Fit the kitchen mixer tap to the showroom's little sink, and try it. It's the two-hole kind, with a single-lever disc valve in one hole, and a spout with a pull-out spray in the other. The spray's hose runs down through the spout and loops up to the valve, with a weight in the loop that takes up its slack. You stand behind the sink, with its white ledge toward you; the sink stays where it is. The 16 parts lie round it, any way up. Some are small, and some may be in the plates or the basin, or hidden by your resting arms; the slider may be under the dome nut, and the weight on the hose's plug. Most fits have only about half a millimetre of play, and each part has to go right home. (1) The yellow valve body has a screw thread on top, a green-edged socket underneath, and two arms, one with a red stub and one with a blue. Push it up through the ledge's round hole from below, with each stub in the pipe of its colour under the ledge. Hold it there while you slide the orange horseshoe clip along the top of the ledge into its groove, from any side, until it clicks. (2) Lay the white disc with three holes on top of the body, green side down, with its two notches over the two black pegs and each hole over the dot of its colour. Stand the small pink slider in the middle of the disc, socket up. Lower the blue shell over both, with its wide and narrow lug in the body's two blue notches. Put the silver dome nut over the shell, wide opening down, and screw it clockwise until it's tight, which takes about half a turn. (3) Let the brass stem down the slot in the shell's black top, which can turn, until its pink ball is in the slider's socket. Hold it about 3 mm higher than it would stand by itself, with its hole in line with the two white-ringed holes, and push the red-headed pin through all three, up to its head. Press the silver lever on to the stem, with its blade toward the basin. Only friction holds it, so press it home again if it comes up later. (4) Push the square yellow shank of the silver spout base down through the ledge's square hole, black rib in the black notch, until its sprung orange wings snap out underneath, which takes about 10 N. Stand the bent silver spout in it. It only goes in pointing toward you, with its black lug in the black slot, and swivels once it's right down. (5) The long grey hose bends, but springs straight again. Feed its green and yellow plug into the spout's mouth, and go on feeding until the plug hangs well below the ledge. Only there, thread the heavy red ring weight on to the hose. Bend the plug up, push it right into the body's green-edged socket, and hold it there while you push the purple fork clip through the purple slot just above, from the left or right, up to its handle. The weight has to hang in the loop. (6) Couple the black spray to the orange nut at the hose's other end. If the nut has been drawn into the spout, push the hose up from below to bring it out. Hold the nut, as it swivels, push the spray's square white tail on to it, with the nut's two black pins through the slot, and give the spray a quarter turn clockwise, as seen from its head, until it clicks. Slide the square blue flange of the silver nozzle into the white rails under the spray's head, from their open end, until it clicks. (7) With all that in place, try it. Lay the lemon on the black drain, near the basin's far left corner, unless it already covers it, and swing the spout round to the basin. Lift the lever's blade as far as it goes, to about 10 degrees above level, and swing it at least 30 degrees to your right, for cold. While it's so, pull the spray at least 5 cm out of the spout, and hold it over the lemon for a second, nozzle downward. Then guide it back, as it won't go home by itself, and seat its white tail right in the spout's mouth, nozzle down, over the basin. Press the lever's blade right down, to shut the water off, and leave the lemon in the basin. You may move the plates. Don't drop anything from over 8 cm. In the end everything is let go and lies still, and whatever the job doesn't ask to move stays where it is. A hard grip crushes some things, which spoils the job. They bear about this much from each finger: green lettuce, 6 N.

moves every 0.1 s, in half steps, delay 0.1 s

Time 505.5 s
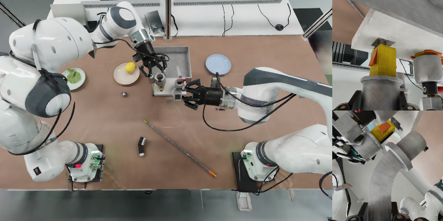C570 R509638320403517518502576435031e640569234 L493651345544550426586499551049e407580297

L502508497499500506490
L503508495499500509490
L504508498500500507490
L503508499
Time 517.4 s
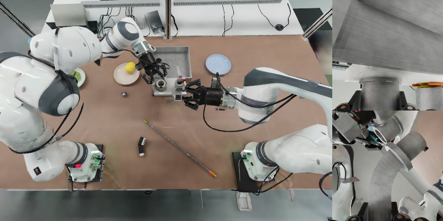C570 R509638320403518518502576436031e641569234 L493665345547546425585499552049e411584300

L486560496504502505490
L486560496504502505490
L486560496504502505490
L486560496504502505490
L486560496504502505490
L486560496504502505490
L486560496504502505490
L486560496506502506490
L488550497505504508490
L488540497505504510490
L489528498504504512490
L492518498506504513490
L492510498507504516490
L494502499507504516490
L494496499506504517490
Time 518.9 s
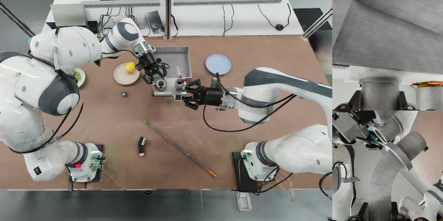C570 R509638320403518518502576436031e641569234 L493665345548546425585498552049e410584300

L494488499506504517490
L494482499506504517490
L496476500506504517490
L496476500505504515490
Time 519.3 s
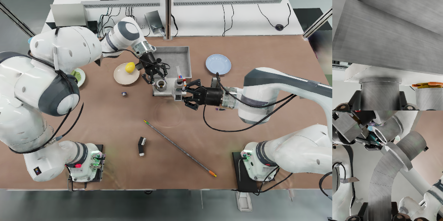C570 R509638320403518518502576436031e641569234 L494665345546548425586499552049e411584300

L496476500503504514490
L496476500503502511490
L496476500503502511490
L496476500503502511490
L496476500503502511490
L496476500503502511490
L496476500503502511490
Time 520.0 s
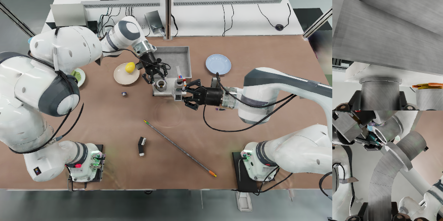C570 R509638320403518518502576436031e641569234 L494665345544549425586501551049e411584299

L496476500502502508490
L494476499
L497476498
L497476498
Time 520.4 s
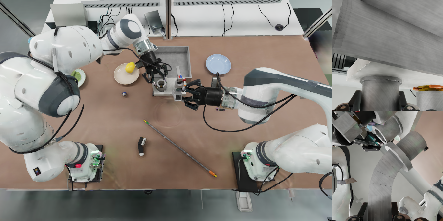C570 R509638320403518518502576436031e641569234 L493665345541553426586503550049e411584299

L497476498
L497482498497498501522
L497488498497498501521
L497494498497498501522
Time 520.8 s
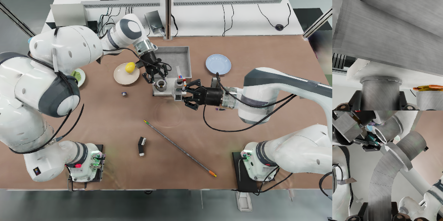C570 R509638320403518518502576436031e641569234 L493665345541553426586503550049e411584299

L497498498498498499514
L494520499
L492538498
L490542497
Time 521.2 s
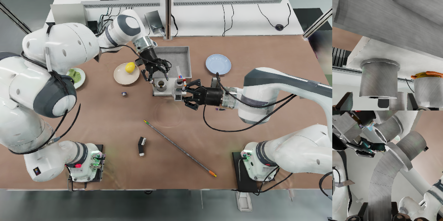C570 R509638320403518518502576436031e641569234 L494660345542552426586503551070e410582298

L490542497
L490542497
L490542497
L490542497
L494540499
L496532502
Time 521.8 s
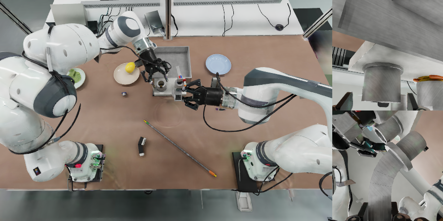C570 R509638320403518518502576436031e641569234 L493662344542552425586504551070e410582298

L501520505
L502510508
L504506509
L504506509
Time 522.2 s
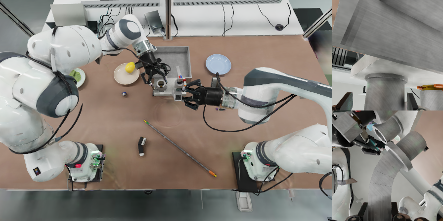C570 R509638320403518518502576436031e641569234 L492665343541551425586505551070e411583299

L505506508
L506506506
L506506506
L504506505
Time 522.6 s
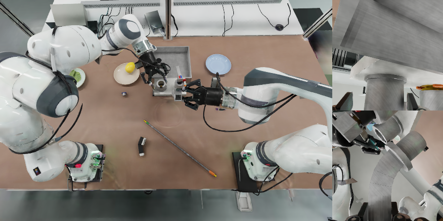C570 R509638320403518518502576436031e641569234 L492665344542552425586504551070e411583299

L503504502
hold
hold
hold
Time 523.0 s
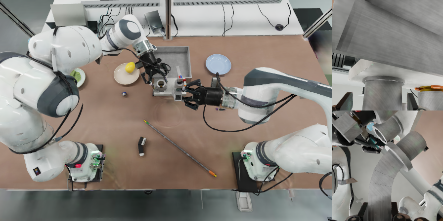C570 R509638320403518518502576436031e641569234 L493665344542552425586503551070e411583299

hold
L492490516
L483478532
R485484505501498503490 L470460554499502502500
R472468509500496504490 L462442568
R454452526499496506490 L464442564495504504500
R439444543497496505490 L470452554494504506500
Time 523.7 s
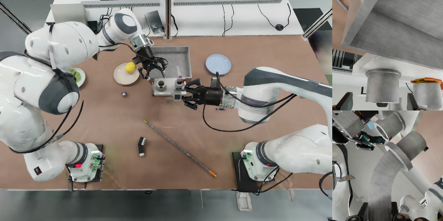C570 R509636320403517517502577436031e641569234 L490661349544552426585502552070e410584300

R431448552495496504490 L479464539493504508500
R428470566494498499490 L484470530495504509500
R431490573493498496490 L487472525495504509500
R443506564493500491490 L488476521496504507500
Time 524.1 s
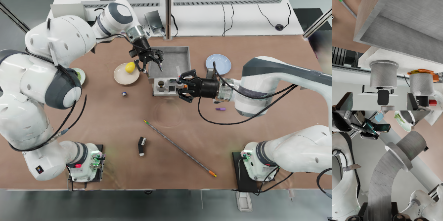C570 R501625325402511517498578437031e637568238 L486655357543551426586502551070e409586304

R450518561496500491490 L487476518496502507500
R455522552497500489490 L487478518497502505500
R464520541501500491490 L487480513497502505500
R467524536502500489490 L487480513497500505500
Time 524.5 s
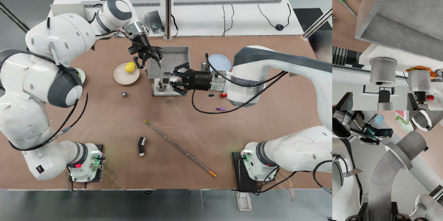C570 R496625332402513517498576435031e632565246 L485652359543551426586501551070e409587306

R472528532503500490490 L488482512497500505500
R475528527503500490490 L489484510496500507500
R478530524502500492490 L489484510496500507500
R479532523502500492490 L489484510496500507500
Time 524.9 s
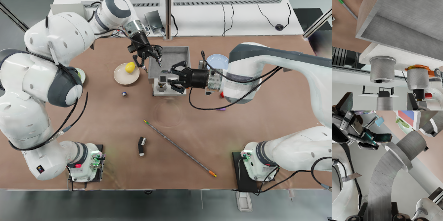C570 R494626335403514518499577436031e630565250 L485651360543552426586501551070e409587306

R481528519502500492490 L489486507497502505500
R483528517501500494490 L489486507495502504500
R484526516501500494490 L489488507495502504500
R484526516 L490488505494500506500
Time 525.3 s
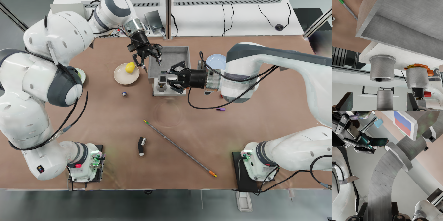C570 R493628336403515518500577436031e629565252 L484650361543552426586501551070e408587306

R484524516 L491490507497500505500
R484522516 L492490505496502507500
R484520516 L492490505496502507500
R485518517 L492490505496502507500
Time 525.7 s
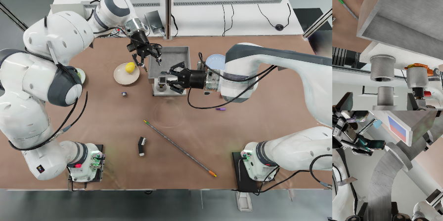C570 R493630336403516518501577436031e628565253 L484650361543552426586501551070e408587306

R486516515 L491492504494500506500
R485516514 L491492504494500506500
R485514514 L492494505
R485514514 L493496503
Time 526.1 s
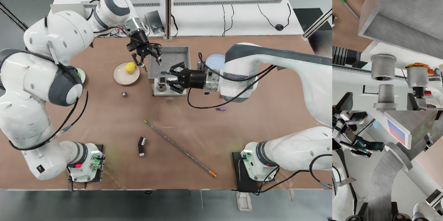C570 R493630336403516518501577436031e628565253 L484649361543552426586502551070e408587307

R485514514 L496494502
R486514512 L496494502
R486514512 L496494502
R487514513 L496494502
R488512512 L496494502
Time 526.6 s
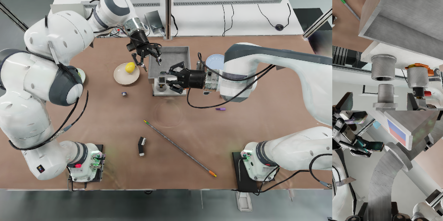C570 R492631337403516517501577436031e628565254 L484649361543552426586502551070e408587307

R491510511 L496496502
R490510508
R492510509
R492510509
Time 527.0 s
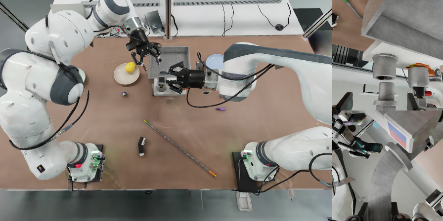C570 R492631337403516517501577436031e628565255 L483649362542552425586504551070e408588308

R492510509
R492510509
R490510508
R491508507
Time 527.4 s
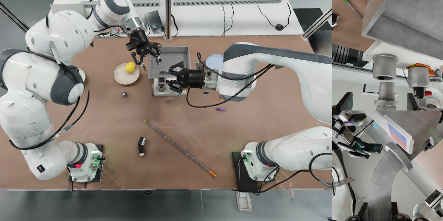C570 R492631337403516518501577436031e627564255 L483649362542552425586504551070e408588308

R492506505
R495504504
R498502503
hold
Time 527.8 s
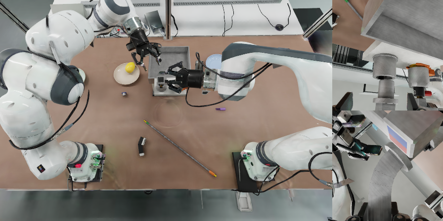C570 R491632338403517518502577436031e627564256 L483649362542551425586504551070e408588308

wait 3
R497502501
R496502500500498500490
R496502500
R496502500499498502490
R497502498
hold
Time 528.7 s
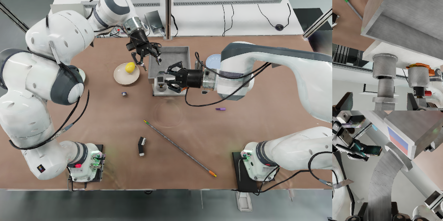C570 R491632338403517518502577436031e626564257 L483649362542551425586504551070e408588308

hold
R497498498
R498496499
R498498499
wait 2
R498500496500498504490
R499500495
R498500496
hold
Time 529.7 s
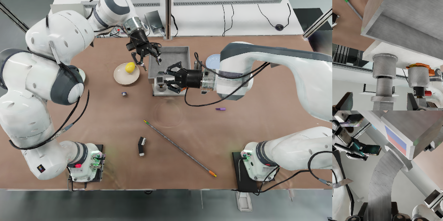C570 R490632338403517517502577436031e626564258 L483649362542551425586504551070e408588308

hold
hold
R501498498
hold
hold
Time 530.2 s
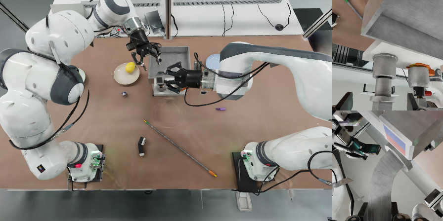C570 R490632338403516517502577436031e626564258 L483649362542551425586504551070e408588308

hold
R504500498
R504500498
R504502498
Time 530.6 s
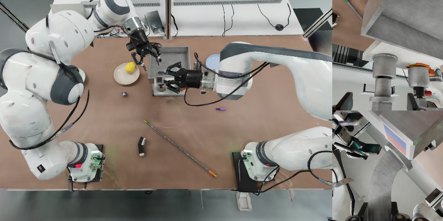C570 R490632338403515517501577436031e626564258 L483649362542551425586504551070e408588308

R504502498
R504502498
R504502498
R504502498
R504502498
R504502498
R504500498
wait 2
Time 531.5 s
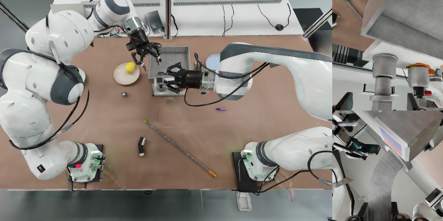C570 R490633338403515517501577436031e626564258 L483649362542551425586504551070e408588308

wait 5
R503498499
R504500500503500499490
R504500500
R503498499
R504498498
R504498498
R504498498
R504498498
R504498498
R503498499
R503496499
hold
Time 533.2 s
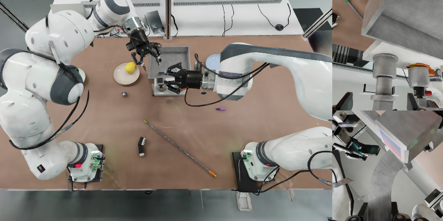C570 R490633338403515517501577437031e626564258 L483649362542551425586504551070e408588308

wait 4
R500502500
R501504498
R500504500
hold
hold
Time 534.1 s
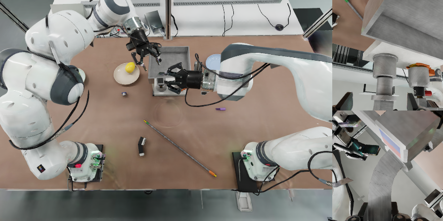C570 R491633338403516517501577437031e626564257 L483649362542551425586504551070e408588308

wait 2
R500504500
R498506499
R498506499
R497504501
R497504501
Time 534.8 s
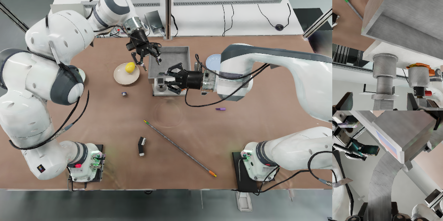C570 R491633337403515517501577437031e626564257 L483649362542551425586504551070e408588308

R497502501
hold
R497502501
R497502501
R497502501
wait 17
R497504501
R497508501
R497508501
R499508502
R499506502
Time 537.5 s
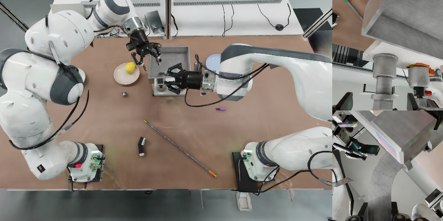C570 R490634337403515517501577437031e626564258 L483649362542551425586504551070e408588308

R501504503
hold
hold
R500494500
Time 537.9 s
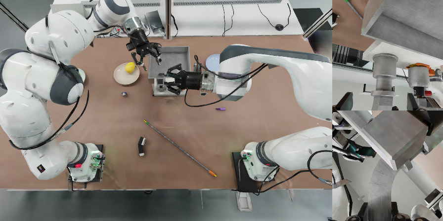C570 R490635337403515517501577436031e626564259 L483649362542551425586504551070e408588308

R500494500
R500494500
R500494500
R500494500
R500494500
R500496500
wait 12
R503500502
R503502502
R503502502
R504502500
R503502499
R503502499
R503502499
R503502499
R503502499
R503502499
R503502499
R503502499
R503502499
R503502499
R503502499
R503502499
R503502499
R503502499
R503502499
hold
hold
hold
hold
hold
hold
hold
hold
R502502501
R503504499
R502504501
hold
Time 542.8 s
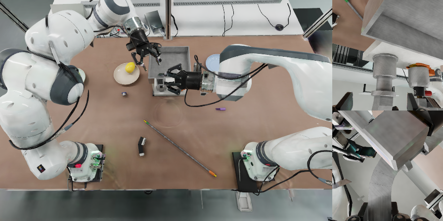C570 R490635337403516517502577437031e626564259 L483649362542551425586504551070e408588308

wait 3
R502506501
R502508501
R502512501
R499514502
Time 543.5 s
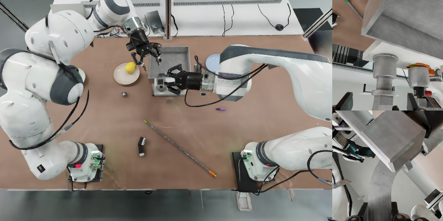C570 R491635337403515517501578437031e626564259 L483649362542551425586504551070e408588308

R499516502
R499518502
R499520502
R496522502
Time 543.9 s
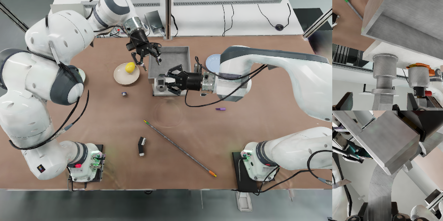C570 R491636337403515517501578437031e626564259 L483649362542551425586504551070e408588308

R496524502
R496526502
R496530502
R495532504
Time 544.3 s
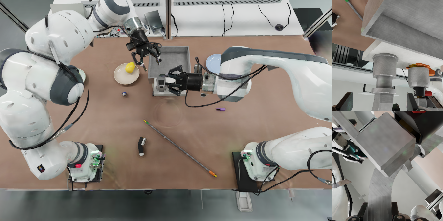C570 R491636337402514517500578438031e626564259 L483649362542551425586504551070e408588308

R495536504
R493538503
R493540503496500495490
R492544505496500495490
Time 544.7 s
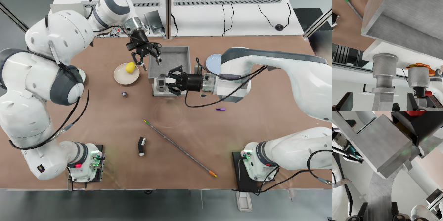C570 R491637337402513517500578438031e626564259 L483649362542551425586504551070e408588308

R492546505496500495490
R492548505496500495490
R492550505494500494490
R492552505494498494490
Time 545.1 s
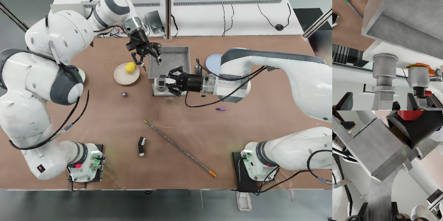C570 R492637337402513518499578438031e625564259 L483649362542551425586504551070e408588308

R492550505494498494490
R492550505494498494490
R491550504494500494490
R500500500500500500490
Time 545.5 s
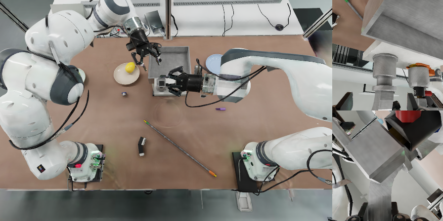C570 R492638337402512518499578438031e625564259 L483649362542551425586504551070e408588308

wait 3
R497500501499500497490
R495502501498500496490
R491502504495500492490
R488502504493500491490
R488502504493500491490
R488502504493498491490
R489502503495498492490
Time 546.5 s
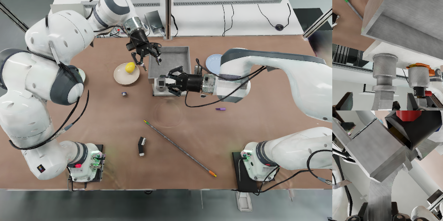C570 R492638337403513518499578438031e625564259 L483649362542551425586504551070e408588308

R489502503495498492490
R489502503495498492490
R489502503495498492490
R491502504494498494490
R491502504494498494490
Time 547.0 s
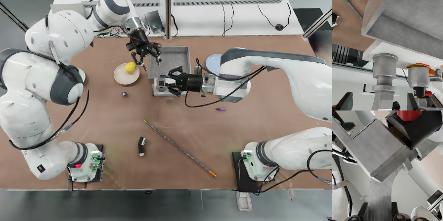C570 R491638337403514518499578438031e625564259 L483649362542551425586504551070e408588308

R491502504494498494490
R491502504494498494490
R491502504494498494490
R491502504494498494490
R490502501496498495490
R490502501
R491502499
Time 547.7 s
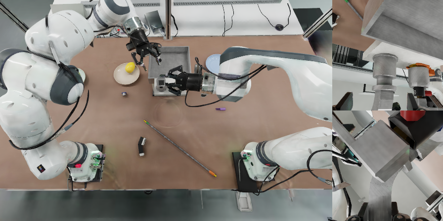C570 R491638338403516518501577437031e625564259 L483649362542551425586504551070e408588308

R491502499
R491502499
R489506498
R489508498
R488512497
R488514497
R488514497
R488514497
R488514497
R488514497
R488514497
R489514498
R490512497
